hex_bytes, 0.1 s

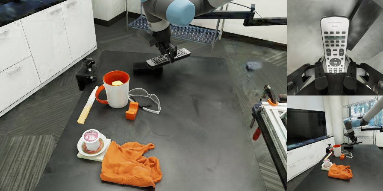R 104 492 825, 28 94 18, -53 0 85, 46. Camera 577, 1 65 76, 100 -1 0

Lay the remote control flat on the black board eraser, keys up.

85F8677EB7E48087AC931
